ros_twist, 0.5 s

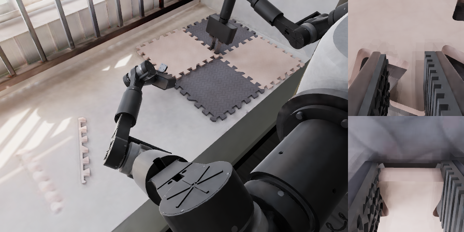R 651 -373 24, 1 24 -97, -100 7 0, 25. L 659 -78 31, 23 -80 -56, -96 -27 -1, 15. Camera -9 509 832, 47 -44 -77, -68 -73 0

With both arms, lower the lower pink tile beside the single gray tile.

right_twist: {linear: {x: 0.001, y: -0.001, z: -0.004}, angular: {x: 0.00, y: -0.01, z: 0.02}}
right_gripper: {position: 0.000}
left_twist: {linear: {x: -0.001, y: -0.001, z: -0.003}, angular: {x: 0.00, y: 0.00, z: 0.01}}
left_gripper: {position: 0.000}
